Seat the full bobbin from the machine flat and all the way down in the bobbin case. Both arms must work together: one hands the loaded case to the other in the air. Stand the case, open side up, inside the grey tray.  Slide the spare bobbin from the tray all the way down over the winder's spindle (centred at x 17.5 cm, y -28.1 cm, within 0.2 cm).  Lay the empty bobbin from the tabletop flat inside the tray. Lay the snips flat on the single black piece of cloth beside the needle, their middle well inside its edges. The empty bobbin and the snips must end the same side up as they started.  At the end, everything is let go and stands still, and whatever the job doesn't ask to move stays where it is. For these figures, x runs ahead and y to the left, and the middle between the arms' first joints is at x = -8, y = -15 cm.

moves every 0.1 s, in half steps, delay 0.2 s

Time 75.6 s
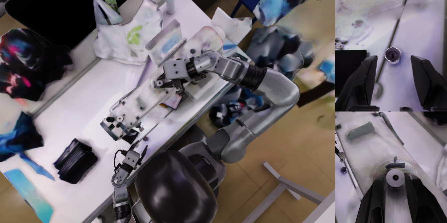C586 R491635282419554478476503597019e568601269 L472689228545551573586498449038e466644154

R503502500499500499511
R500500500500500500507
hold
hold
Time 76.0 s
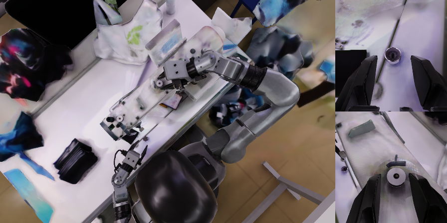C586 R491635282419554478476504597030e568601269 L472689228545551573586498449038e466644154

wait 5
Re504514504
Re507542513
R503508500e507570521
R513542498489504486500e502572524
R524574498481506473500
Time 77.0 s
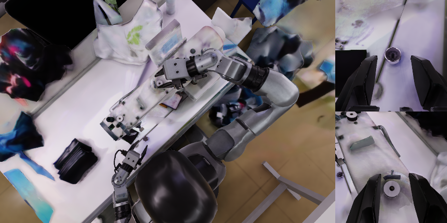C586 R489628282415548480474495597030e569603269 L472689228545551573586498449038e466644154

R514544497489502483500
R504522496493500493500
R499508496
R499504499
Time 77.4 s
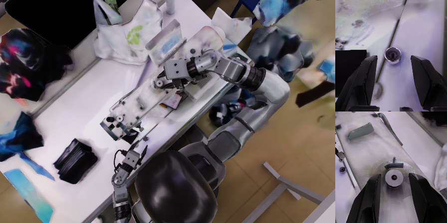C586 R491634283419554479476503597030e569610271 L472689228545551573586498449038e466644154

hold
hold
hold
hold
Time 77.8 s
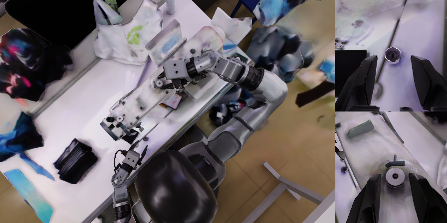C586 R491635282419555478477504597030e569611272 L472689228545551573586498449038e466644154

hold
hold
hold
R500486497500498503500
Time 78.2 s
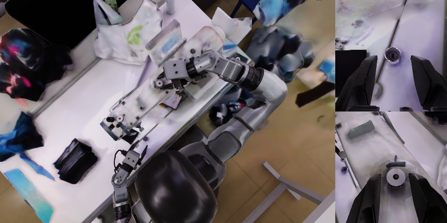C586 R491635282419554478476504597030e569611272 L472689228545551573586498449038e466644154

R501472496500498506500
R489464486497492514500
R474468478494488520500
R454478461493480521500
R443492450490478518500
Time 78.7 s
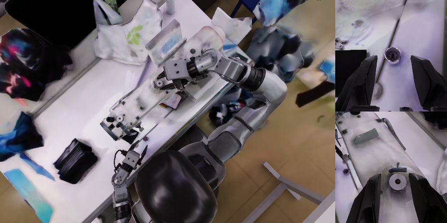C586 R490631281418551475473503596030e568612272 L472689228545551573586498449038e466644154

R444502448490480513500
R447514445487480499500
R449516447491482489500
R446514447496482482500
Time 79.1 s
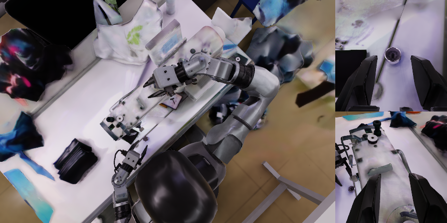C586 R480626272416539462459500591030e562612277 L472689228545551573586498449038e466644154

R469524475497492480500
R473520476503494480500
R472510478506496483500
R467502468507492484500
